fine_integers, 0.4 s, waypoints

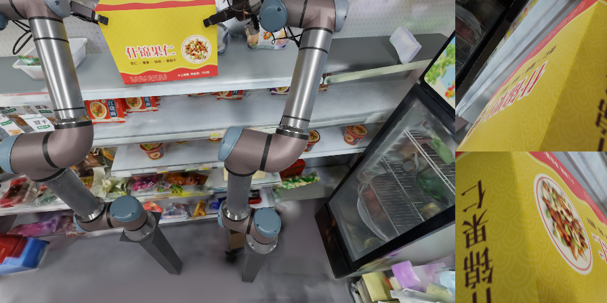R 488 -27 549, 27 86 -42, -93 35 11, 88. L 413 327 556, 42 -73 -55, 70 64 -32, 88. Camera -369 -174 851, 64 6 -77, 10 -100 0
48836,-2681,54919,-11500,17824,8646,8760,41314,32710,55587,7332,21483,-8135,8760

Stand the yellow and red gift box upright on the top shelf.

48928,-2317,55120,-11538,17716,8650,8704,41644,32475,55750,7419,21393,-8190,8742
